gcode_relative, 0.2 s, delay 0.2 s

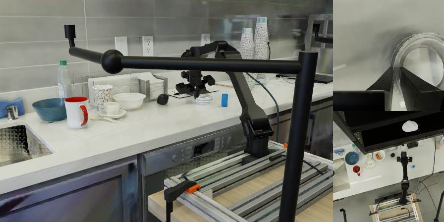R 500 -174 35, 26 -30 -92, -33 -92 21, 5. Camera -594 855 397, 76 -59 -28, -61 -79 0

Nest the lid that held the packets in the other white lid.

G91 G1 X-0.5 Y-1.8 Z-0.3 A0.0 B0.0 C0.0 S0.9
